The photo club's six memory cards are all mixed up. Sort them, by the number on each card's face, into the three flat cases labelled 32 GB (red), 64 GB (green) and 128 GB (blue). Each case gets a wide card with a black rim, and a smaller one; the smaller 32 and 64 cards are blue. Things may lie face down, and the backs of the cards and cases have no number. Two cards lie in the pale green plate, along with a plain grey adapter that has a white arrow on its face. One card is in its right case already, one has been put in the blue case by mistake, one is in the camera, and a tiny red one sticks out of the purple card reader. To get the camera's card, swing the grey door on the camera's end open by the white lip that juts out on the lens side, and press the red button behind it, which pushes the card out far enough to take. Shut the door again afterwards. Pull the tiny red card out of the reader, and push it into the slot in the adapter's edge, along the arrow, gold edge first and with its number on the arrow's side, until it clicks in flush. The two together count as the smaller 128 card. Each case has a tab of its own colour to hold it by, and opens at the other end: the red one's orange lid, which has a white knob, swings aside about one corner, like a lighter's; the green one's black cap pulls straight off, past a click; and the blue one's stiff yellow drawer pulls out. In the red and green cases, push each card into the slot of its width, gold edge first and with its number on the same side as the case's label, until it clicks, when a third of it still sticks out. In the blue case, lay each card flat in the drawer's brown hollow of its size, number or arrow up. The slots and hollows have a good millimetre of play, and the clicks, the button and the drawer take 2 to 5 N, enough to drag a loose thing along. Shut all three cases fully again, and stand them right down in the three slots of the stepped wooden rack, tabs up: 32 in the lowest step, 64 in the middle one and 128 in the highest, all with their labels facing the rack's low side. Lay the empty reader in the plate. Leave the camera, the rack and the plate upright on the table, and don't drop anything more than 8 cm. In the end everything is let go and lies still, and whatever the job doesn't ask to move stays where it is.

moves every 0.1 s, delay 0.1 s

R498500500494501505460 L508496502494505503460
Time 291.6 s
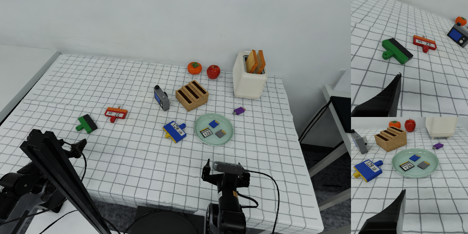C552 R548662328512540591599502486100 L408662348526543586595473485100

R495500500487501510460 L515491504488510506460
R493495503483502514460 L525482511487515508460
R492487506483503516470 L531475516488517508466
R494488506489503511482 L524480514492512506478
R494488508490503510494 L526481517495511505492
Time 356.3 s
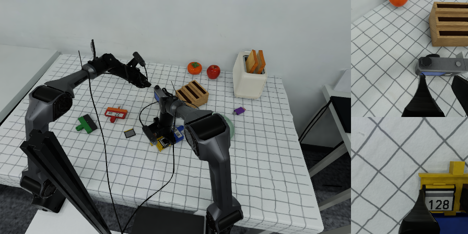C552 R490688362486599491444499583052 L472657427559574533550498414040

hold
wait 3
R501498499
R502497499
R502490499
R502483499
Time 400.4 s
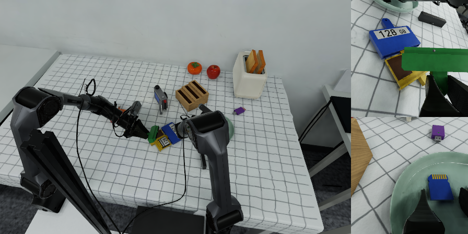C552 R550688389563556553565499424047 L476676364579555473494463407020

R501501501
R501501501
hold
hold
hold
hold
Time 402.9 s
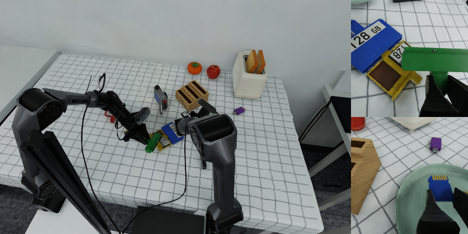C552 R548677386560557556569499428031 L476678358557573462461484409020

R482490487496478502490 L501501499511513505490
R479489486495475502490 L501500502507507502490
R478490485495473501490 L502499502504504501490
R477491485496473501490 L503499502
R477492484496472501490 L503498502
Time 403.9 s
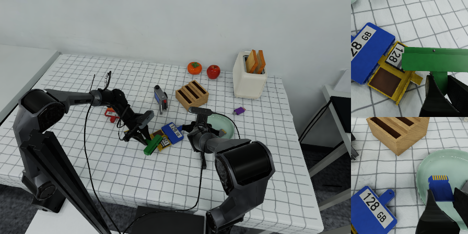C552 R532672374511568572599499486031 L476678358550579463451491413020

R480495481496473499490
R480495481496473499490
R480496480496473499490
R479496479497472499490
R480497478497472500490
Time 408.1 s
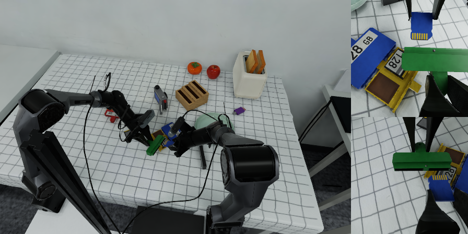C552 R501673351436573522544513589031 L479677356555574462456487411020

R500498499 L501499495497498499490
R500498499 L500499496
R500498499 L501499496
L501499497
L501498498
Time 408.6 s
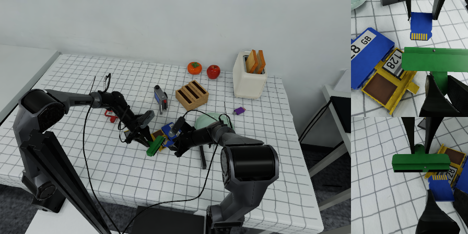C552 R501672351435573521544514589031 L479678355556573461457485411020

L500498499
hold
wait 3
R498501502
R497502504
R496503506
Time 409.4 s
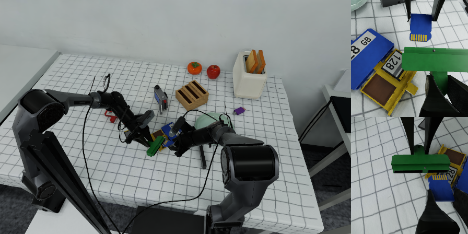C552 R500672351434573521544514589031 L479677355556573461458485411020

R496503504
R498502503
R499502501
R499502501
R499502501
R499502501
hold
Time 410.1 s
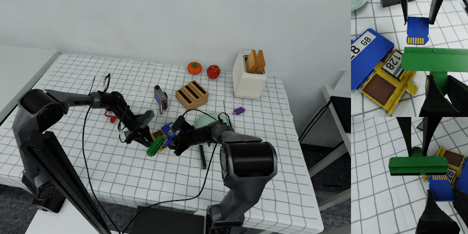C552 R500673352434572521544514589031 L479677355556573461458485411020

hold
hold
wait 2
R499500499
R498499499
R498499499
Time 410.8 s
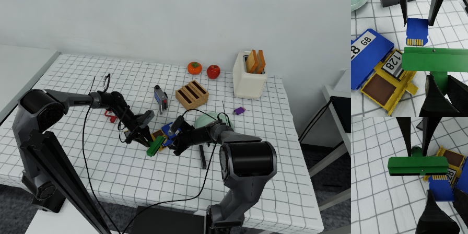C552 R499673352435573521544514589031 L479677355556573461458485411020

hold
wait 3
R499500500
R498500500
R497500501
R497500501
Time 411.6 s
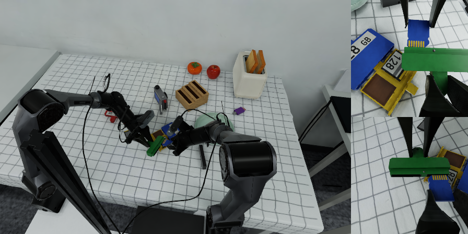C552 R499673352435573521544513589031 L479677355556573461458485411020

R497500501
R498500502
R498500502
R499501502
R499501502
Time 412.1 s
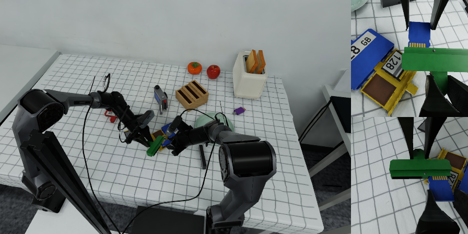C552 R498673353435573521544513589031 L479677355556573461458485411020

hold
hold
hold
hold
hold
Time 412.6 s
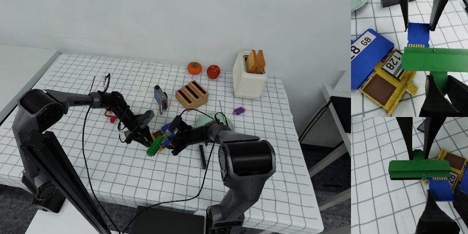C552 R497673353435573521544513589031 L479677355556573461458485411020

hold
R495501502
R491502504
R487503505
R487503506
R486503506
R486503507
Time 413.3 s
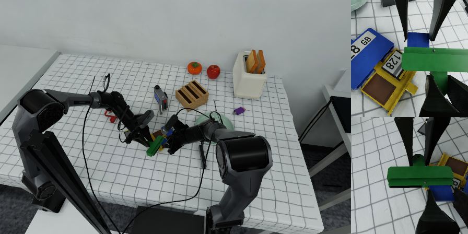C552 R493675355435573521544513589031 L479677355556573461458485411020

R486503506
R487503506
R489501504 L504499498
R491500503 L506498496
R493499502 L507496495
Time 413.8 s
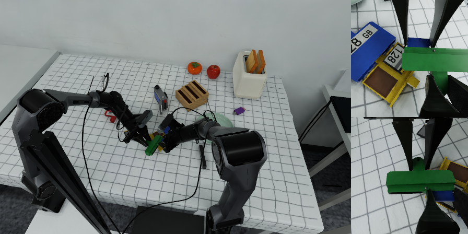C552 R490676357436574521544513589031 L477678356555574462459485410020

R493498501 L508496494
R494498500 L508496494
R494498500 L508496494
R501496497 L508495494
R507495495 L508495494
R507495495 L508496494
R504495494500498501514 L508496494
R502496496500498501510 L505497496
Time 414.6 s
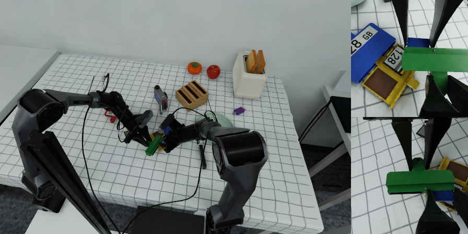C552 R491676356435573521545514588037 L478678355556574462458485410020

R500497496500498501509 L504497497
R500497496 L501498500
R500498496 L501498501
R500498497 L501498502
R505498495 L501499502
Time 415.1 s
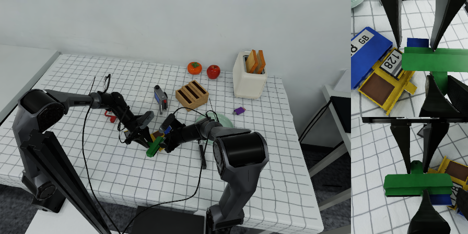C552 R491675356435573521544514589041 L479678354556573460457484411020

R509498494 L500500502
R511499493 L499500502
R511500492 L497502503
R511500493 L496503503
R510500494 L496503503
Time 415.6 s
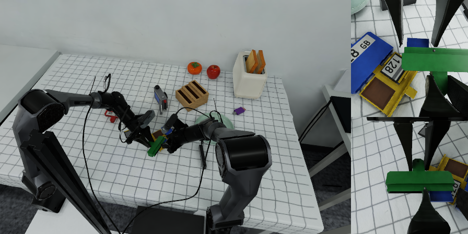C552 R495673354434572520543514589041 L480677354557572460457484411020

R510500494 L496503503
R510501494 L496503502
R508501495 L497503501
R506502496 L498502501
R504502497 L498502501
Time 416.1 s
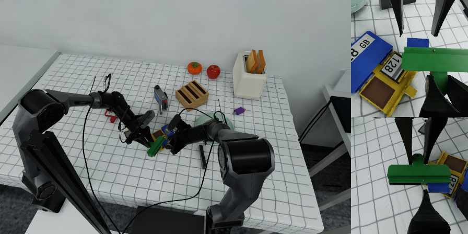C552 R497673353434572520543514589041 L480677354556572460457485411020

R503502497 L499502501
R503502497
R503502498
R502502498
hold
